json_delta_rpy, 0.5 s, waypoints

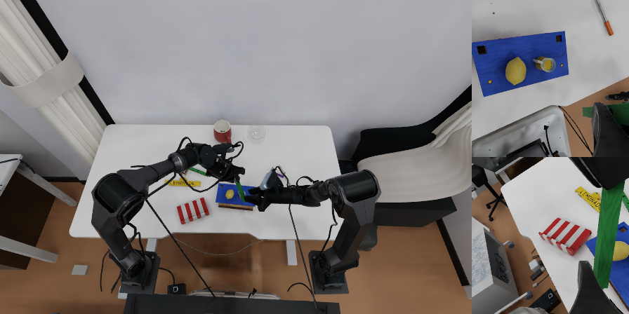R 237 -57 221, 20 87 -46, 85 -39 -36, 34. L 279 -6 266, 6 -49 -87, -19 -86 47, 12. Camera -135 -16 1090, 52 1 -85, 1 -100 -1

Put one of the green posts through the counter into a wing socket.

{"right": {"position": {"x": -6.8, "y": -15.6, "z": 6.1}, "rotation": {"roll": -0.1, "pitch": 1.1, "yaw": -0.4}, "grip": 0.35}, "left": {"position": {"x": -0.8, "y": 0.2, "z": 0.9}, "rotation": {"roll": 0.0, "pitch": 0.0, "yaw": -0.1}, "grip": 0.00}}
